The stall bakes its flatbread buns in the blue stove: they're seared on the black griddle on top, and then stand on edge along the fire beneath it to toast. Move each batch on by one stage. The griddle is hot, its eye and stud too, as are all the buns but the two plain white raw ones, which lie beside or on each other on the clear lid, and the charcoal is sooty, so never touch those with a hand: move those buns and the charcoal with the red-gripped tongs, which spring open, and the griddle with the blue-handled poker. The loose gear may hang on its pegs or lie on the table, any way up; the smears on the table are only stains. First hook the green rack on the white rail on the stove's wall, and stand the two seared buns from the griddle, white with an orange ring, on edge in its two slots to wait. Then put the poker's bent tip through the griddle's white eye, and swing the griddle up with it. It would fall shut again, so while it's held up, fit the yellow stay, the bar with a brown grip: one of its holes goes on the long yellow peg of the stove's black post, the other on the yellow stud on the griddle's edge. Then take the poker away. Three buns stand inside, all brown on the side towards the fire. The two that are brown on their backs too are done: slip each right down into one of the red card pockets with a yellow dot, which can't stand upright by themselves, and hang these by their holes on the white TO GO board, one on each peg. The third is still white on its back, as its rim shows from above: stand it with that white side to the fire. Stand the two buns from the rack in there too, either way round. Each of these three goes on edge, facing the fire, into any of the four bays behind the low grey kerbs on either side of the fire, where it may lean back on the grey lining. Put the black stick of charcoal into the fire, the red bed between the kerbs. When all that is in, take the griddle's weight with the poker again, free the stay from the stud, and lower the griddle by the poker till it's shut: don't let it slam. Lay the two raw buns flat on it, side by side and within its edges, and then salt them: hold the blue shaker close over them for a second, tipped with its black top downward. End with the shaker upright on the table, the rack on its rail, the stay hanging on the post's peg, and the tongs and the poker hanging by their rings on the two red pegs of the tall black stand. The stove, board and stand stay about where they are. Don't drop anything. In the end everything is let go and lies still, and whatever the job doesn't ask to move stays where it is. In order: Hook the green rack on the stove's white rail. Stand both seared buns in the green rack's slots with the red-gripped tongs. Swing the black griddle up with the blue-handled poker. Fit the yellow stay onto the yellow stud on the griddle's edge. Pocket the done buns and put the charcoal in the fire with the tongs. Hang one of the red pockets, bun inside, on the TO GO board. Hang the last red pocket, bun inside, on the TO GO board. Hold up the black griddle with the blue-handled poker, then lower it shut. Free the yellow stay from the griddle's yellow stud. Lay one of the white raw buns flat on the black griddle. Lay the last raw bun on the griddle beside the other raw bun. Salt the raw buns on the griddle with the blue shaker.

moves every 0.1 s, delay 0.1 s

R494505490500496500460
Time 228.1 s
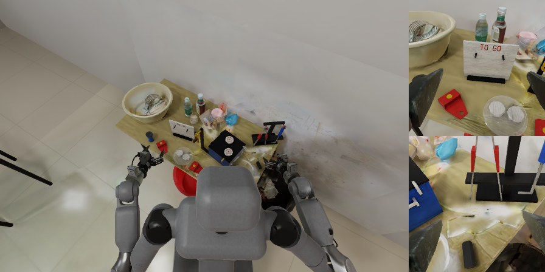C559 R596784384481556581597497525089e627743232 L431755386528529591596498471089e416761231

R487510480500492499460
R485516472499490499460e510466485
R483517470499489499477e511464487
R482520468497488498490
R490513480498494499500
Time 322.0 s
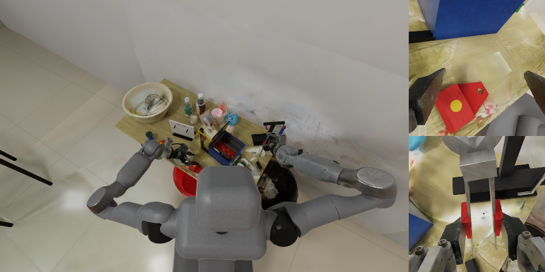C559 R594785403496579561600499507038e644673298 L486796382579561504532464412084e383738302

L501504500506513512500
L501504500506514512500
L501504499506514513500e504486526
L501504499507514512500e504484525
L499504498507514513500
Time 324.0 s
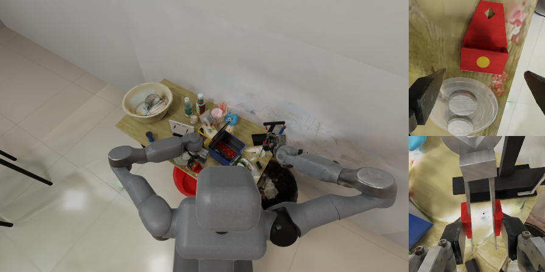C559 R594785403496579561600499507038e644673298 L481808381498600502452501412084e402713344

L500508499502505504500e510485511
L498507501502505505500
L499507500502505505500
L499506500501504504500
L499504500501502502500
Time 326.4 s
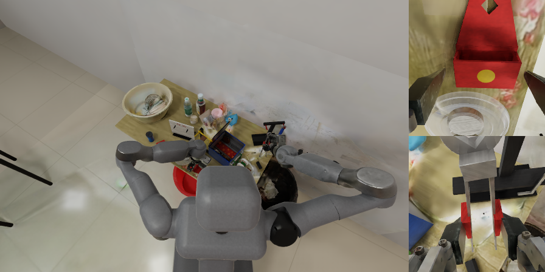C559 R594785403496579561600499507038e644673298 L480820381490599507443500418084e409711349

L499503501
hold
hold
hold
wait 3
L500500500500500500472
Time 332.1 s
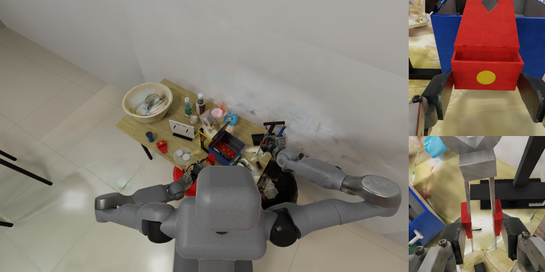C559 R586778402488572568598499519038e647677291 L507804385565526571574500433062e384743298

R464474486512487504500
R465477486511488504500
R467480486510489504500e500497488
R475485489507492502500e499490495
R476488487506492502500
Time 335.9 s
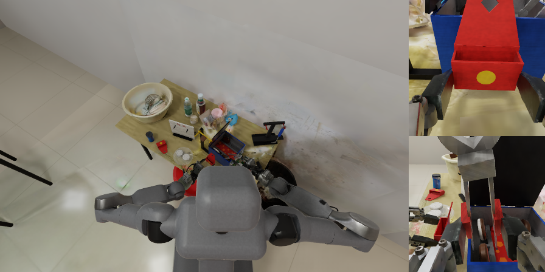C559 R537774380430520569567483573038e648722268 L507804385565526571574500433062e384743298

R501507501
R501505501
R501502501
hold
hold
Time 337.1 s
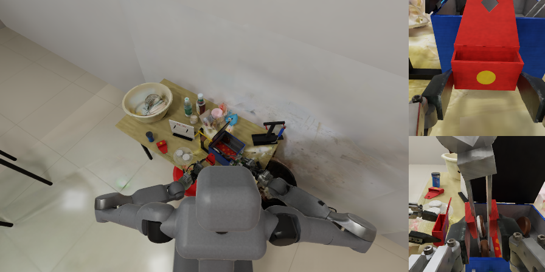C559 R538777380430519569566483573029e648724267 L507804385565526571574500433062e384743298

R500501500500500500492
R501501500499500500492
R500495499
R499489498
R498484498
R499483498
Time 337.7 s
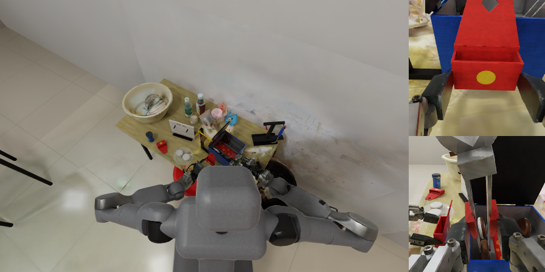C559 R537774380430519568567484573029e648722268 L507804385565526571574500433062e384743298

R498478500501500501490
R497472501
R491460506502498503490
R485452510503497505490
R474453501504498507490
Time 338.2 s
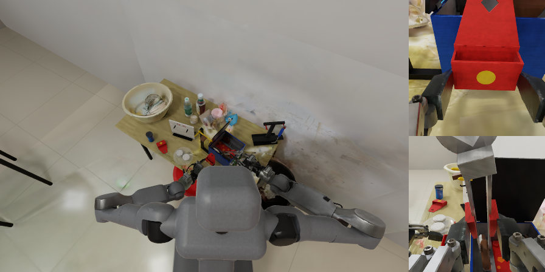C559 R535761381428516568566486574029e650716270 L507804385565526571574500433062e384743298

R463458489504498508490
R460472481500498505490e490537494
R464483482497500503490
R466485483496500502490
R475502490496500500490
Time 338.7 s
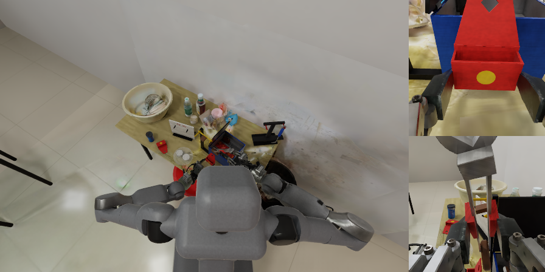C559 R519748376427512567566491574029e646729269 L507804385565526571574500433062e384743298

R486514498496501499490
R494521502495502498490
R495517502497502498490
R497510501
R499509500
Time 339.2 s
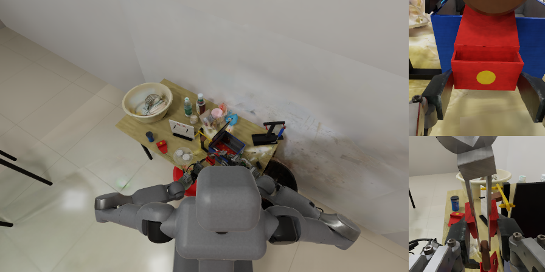C559 R513755375428518567567494574029e642740270 L507804385565526571574500433062e384743298

R500510501499500500490
R500510500
R500508500
R500508500499500499490
R500509500
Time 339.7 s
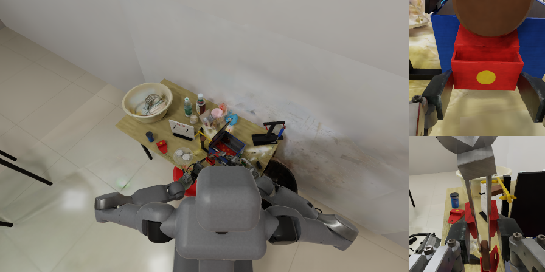C559 R513759375428519567567494574029e641741270 L507804385565526571574500433062e384743298

R500507500e496506496
R500504500e497505496
hold
hold
hold
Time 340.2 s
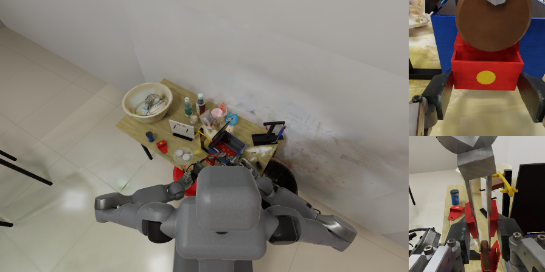C559 R512761375428520567567494574029e640743269 L507804385565526571574500433062e384743298

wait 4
R500505499501501500490
R500510499
R498513497502500500490
R497511497503500498490
R497511497
R498509497501500498490
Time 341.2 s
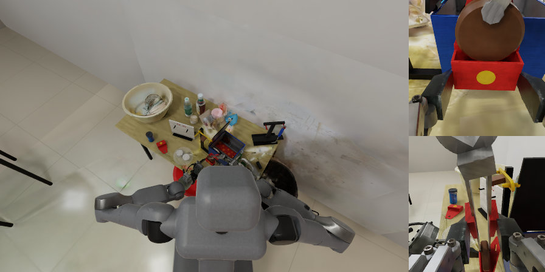C559 R512765374429518568567490573029e639745268 L507804385565527571574500433062e384743298

R498508497502500498490
R498507497
R499506498501500499490
R499504499
hold
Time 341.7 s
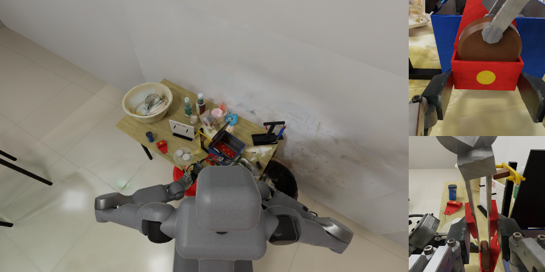C559 R511768373429518568567486573029e638746267 L507804385565527571574500433062e384743298

hold
hold
hold
R500499500500500500514
R500499500500500500506
hold
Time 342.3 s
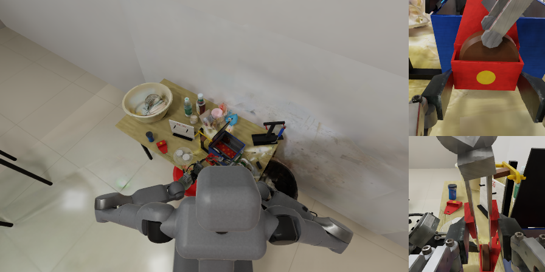C559 R511768373429518568567486573034e638746267 L507804385565527571574500433062e384743298

hold
hold
hold
R499494499
R498488498
R498481498
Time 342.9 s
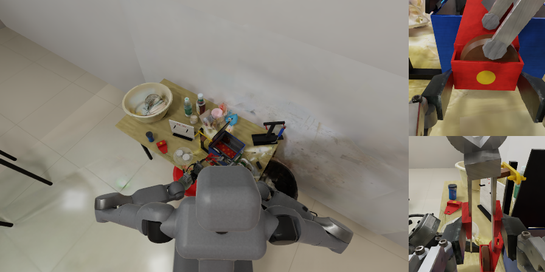C559 R511767373429519568567486573037e638746267 L507804385565527571574500433062e384743298

R499479498
R503476504501500503500
R507475509501500506500
R516481518501499507500
R522488525501499507500
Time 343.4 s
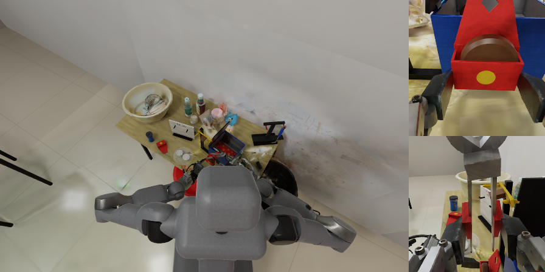C559 R512756375428514568567491573037e640743268 L507804385565527571574500433062e384743298

R526495529501500506500e502496500
R525497529500500506500e500500500
R526500530498500505500
R527500531498500505500
R519499522499500503500
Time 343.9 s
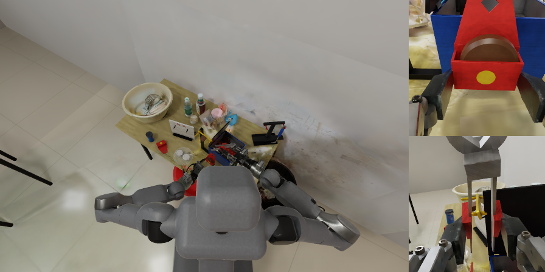C559 R523754387425506566566500575037e641741270 L507804385565527571574500433062e384743298

R518503522498501501500
R519504525496500501500
R525505531496500501500
R517501522
R515505523497501500500
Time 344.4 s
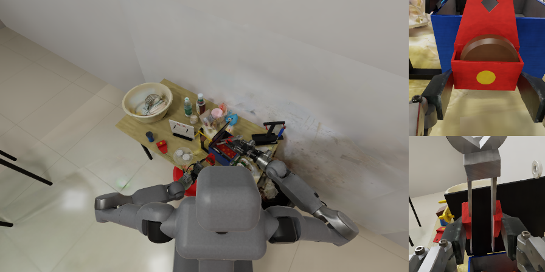C559 R533755399425507566566506575037e641742274 L507804385565527571574500433062e384743298

R515509526495500500500
R520512532495500500500
R513507521e493511510
R511509519498501499500e493511509
R510511519497500499500
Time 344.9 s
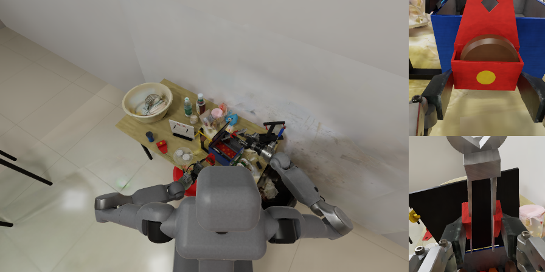C559 R540760410425512565566511574037e639745279 L507804385565527571574500433062e384743298

R512512521497500499500
R509510517498500499500
R506508512498500499500
R503508508
R502509505499500500500
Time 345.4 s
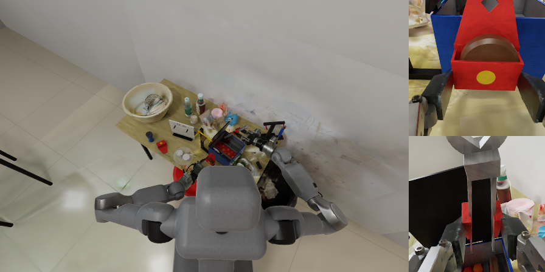C559 R545764418425516565566513574037e636748284 L507804385565527571574500433063e384743298

R501509504
R501508503499500500500
R501507503
R501507503498500499500
R501507503
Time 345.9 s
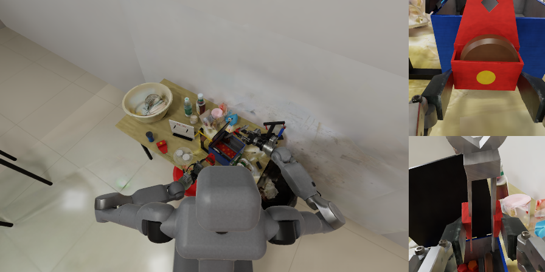C559 R546768420426517565567514573037e635749286 L507804385565527571574500433063e384743298

R500503502
R499503500
hold
L500500500500500500490
hold
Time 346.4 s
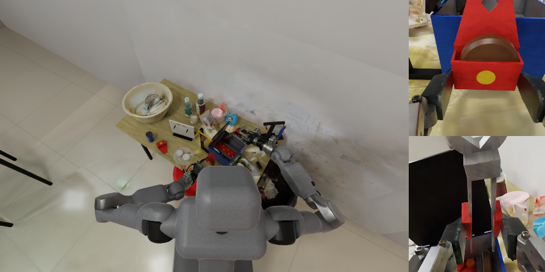C559 R546769421426518565567515573037e635749286 L507804385565527571574500433063e384743298

L500500500500500500504
hold
hold
L500500500500500500490
L491501509500498499490
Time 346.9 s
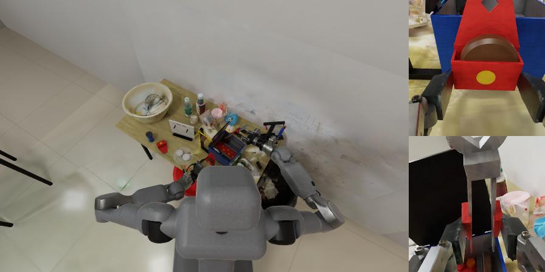C559 R546770421426518565567515573037e635750286 L507804385565527571574500433063e384743298

L481501518499495499504
L473503525499493501500
L473501527499493501500
L472502527498493501500
L482501517499496501500
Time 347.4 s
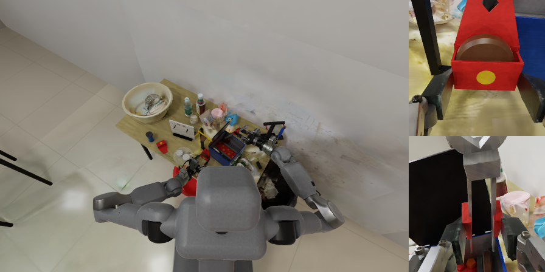C559 R546770420426518564567515573037e635750286 L497805394558528576580498440062e383741298

L482501516499496501500e499501495
L476503519498493501500e500502494
L468503525498491501490
L478503517499494501490
L478501517500495501504
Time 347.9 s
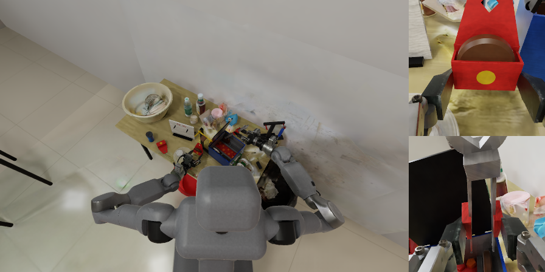C559 R546770420426518564567515573037e635750286 L486806404549531581586498449062e382740297

L474501519499494501500
L467500524499493502500
L477500517499495502500
L478499517500495501500e500501497
L479499517499496501500e500502497
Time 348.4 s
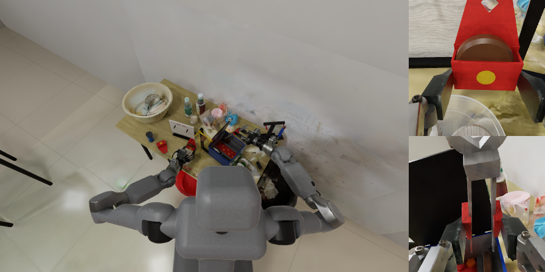C559 R546770420426518564567515573037e635750286 L474807412541533585590499457062e382739297

L478500517499496501500
L483499514500497501500
L486500511
L491500511500498501490
L493500511
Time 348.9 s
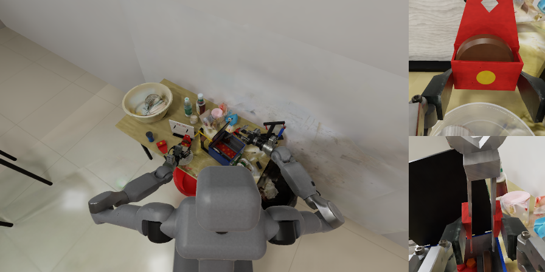C559 R546770420426518564567515573037e635750286 L466806419536535587592500462063e382739297

L497500509500499500504
L497500508
L498501508500499500490
L497501508
L497501508500498500504
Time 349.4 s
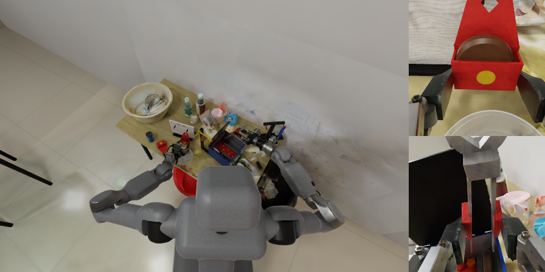C559 R546770420426518564567515573037e635750286 L464807423534535587593500464063e382740298

L498500506
L501499503500500500490
hold
L500500501500500500504
hold
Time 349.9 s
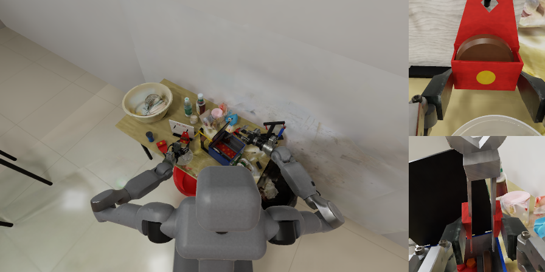C559 R546770420426518564567515573037e635750286 L464807425533535588594500465063e383741299

L500500501500500500490
L501500505
L502501509499500500504
L504501511500500499500
L504502511502500499490
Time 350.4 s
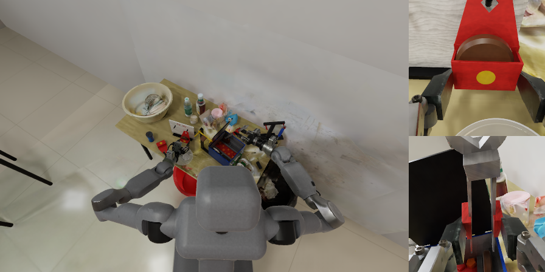C559 R546770420426518564567515573037e635750286 L464807427533536587594500465063e384741300

L503504509504500499490
L502505507505500498504
L501506505503500498500
L501506505504499498490
L502504506507500498490
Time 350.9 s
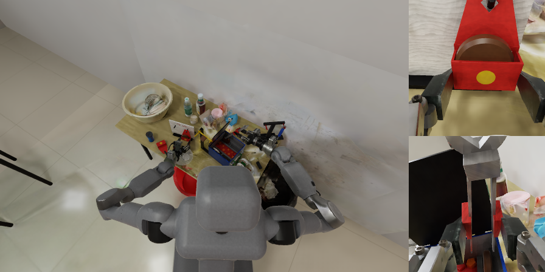C559 R546770420426518564567515573037e635750286 L466808430534528590594500465063e387745301

L502504506507500498504
L500504503504500499500
L500504501
L501502500500500500490
L502501500
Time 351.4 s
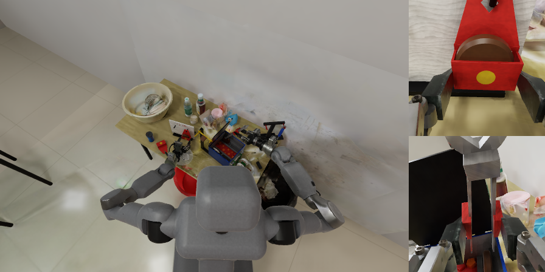C559 R546770420426518564567515573037e635750286 L466809432534520592594500465063e389749302

L502501499499500500504
L502501499
L502500500500500500490
hold
L500500500500500500504
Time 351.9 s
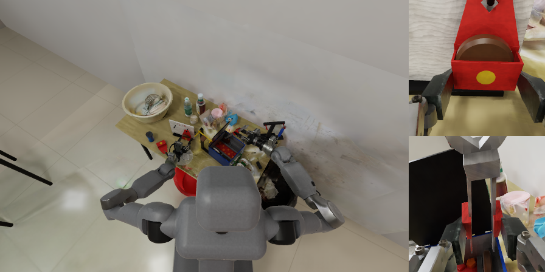C559 R546770420426518564567515573037e635750286 L466809432534521592594500465063e389749302

hold
L501501500500500500523
L501501500500500500522
L500501500500500500518
L500501500500500500506
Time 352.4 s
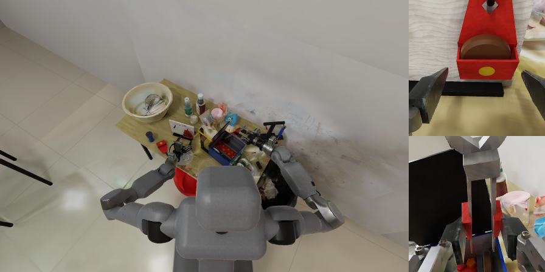C559 R546770420426518564567515573037e635750286 L466809432534521592594500465081e389749302

hold
hold
hold
hold
L500499495
L498498491
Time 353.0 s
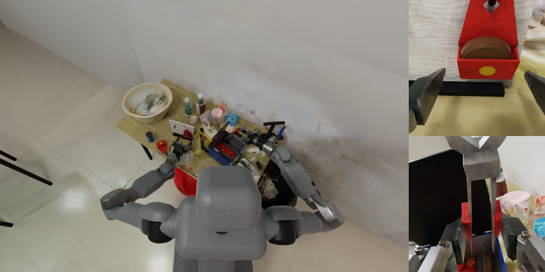C559 R546770420426518564567515573037e635750286 L466809432534521592594500465084e389749302

L495497486
L494497483
L493496480500505505500
L492496479499510511500
L488496486499511515500
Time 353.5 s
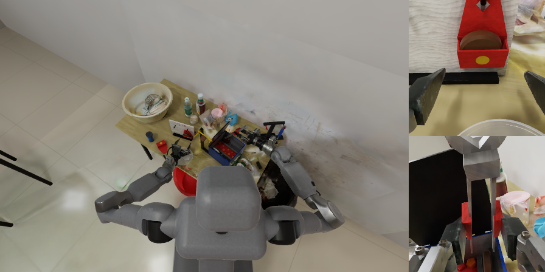C559 R546770420426518564567515573037e635750286 L463808424538523590592505460084e385744298

L491494491500512515500
L492495494500512515500
L490497496500512515500
L492497499500512515500
L490497500500512516500
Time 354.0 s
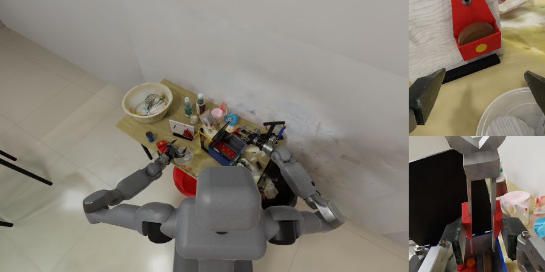C559 R546770420426518564567515573037e635750286 L459807420549535580576528441084e378732296

L489497501500512516500
L487497502499511516500
L487497503499511516500
L487496503500512515500e499494501
L486497503500512515500e499496502
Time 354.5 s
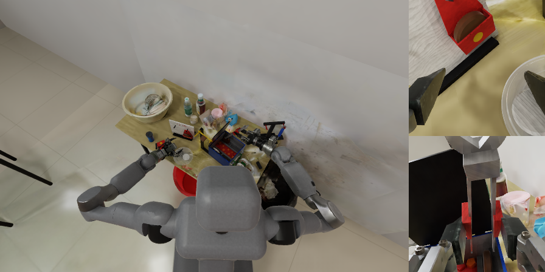C559 R546770420426518564567515573037e635750286 L455807419553551567549546426084e377726298

L484496505500511516500
L483494505500511516500
L483494505500511515500
L482497504500511516500
L482496505500511516500
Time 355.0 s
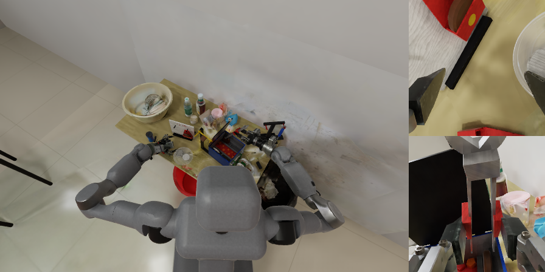C559 R546770420426518564567515573037e635750286 L448806420550567555517555418084e376723301

L484495505499511515500
L483495505499511515500
L483496505500511515500
L483496504500511515500
L485497503499512516500
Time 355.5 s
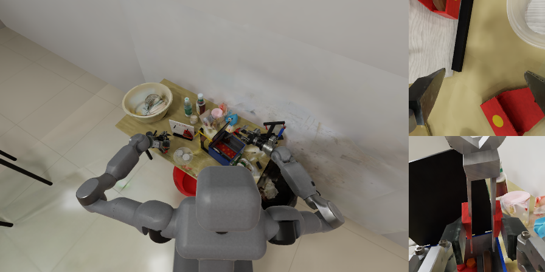C559 R546770420426518564567515573037e635750286 L439805421539580545483554418084e378721306

L486497503499512516500
L488498502499511515500
L487499501499511515500
L489499500499512515500e505503511
L490499500498512515500e506504512
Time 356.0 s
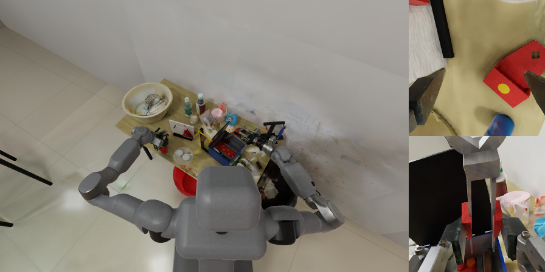C559 R546770420426518564567515573037e635750286 L431805421523590537451543424084e380719312

L492499500498511515500
L492499501499511515500
L493501499499512515500
L493503499498513515500
L494505500498512516500
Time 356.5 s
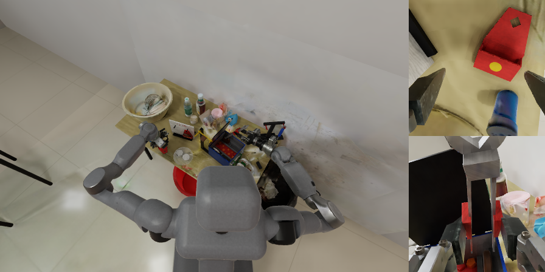C559 R546770420426518564567515573037e635750286 L425806421503595531426523437084e382720318

L493507501498511515500
L497505500499507508500
L498505501499504505500
L496505502499503505500
L498507502499504504500
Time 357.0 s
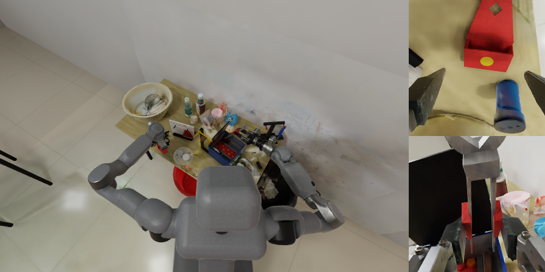C559 R546770420426518564567515573037e635750286 L423809421490595530415507448084e385720322

L497507502500503504500
L497507501500503504500
L499507501499503504500
L499504500499502502500
hold
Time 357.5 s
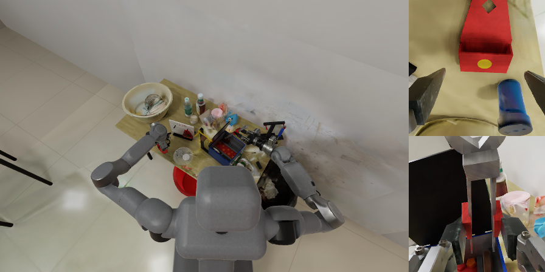C559 R546770420426518564567515573037e635750286 L422812422485594530412500453084e387721324

hold
hold
L498505502
L496511504
L496515504
L498514503
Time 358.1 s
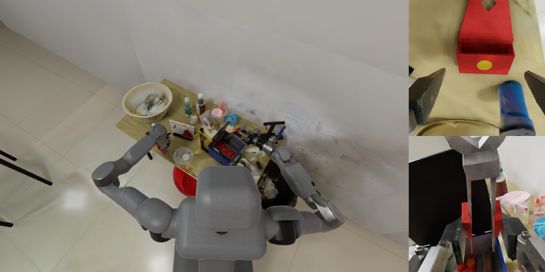C559 R546770420426518564567515573037e635750286 L421815423485594530411500454084e387722325

L499511503
L499509502
L499508502
L499508502
L500508502
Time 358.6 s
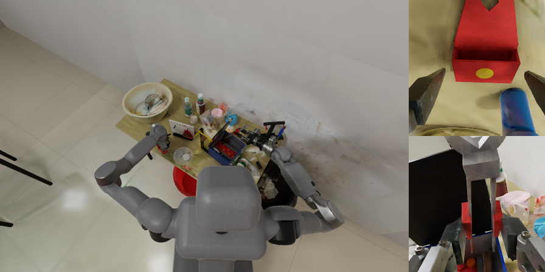C559 R546770420426518564567515573037e635750286 L420819425485594530411500453084e389724326

L500508501
L500506500
L500503500
hold
hold
